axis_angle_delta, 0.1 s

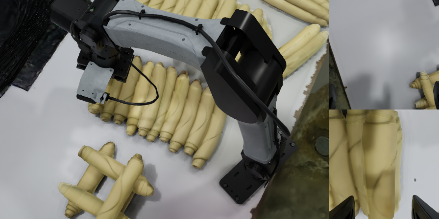R 384 -101 84, 14 10 -99, 82 55 17, 59. L 276 277 296, 45 0 -89, 3 -100 2, 98. Camera 61 9 796, 22 -20 -95, -66 -75 0

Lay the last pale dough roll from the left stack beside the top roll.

right position: 0.1 -0.1 -0.6; rotation: -0.55 0.06 -0.83 0.3; gripper: 6.0
left position: 0.0 0.0 0.0
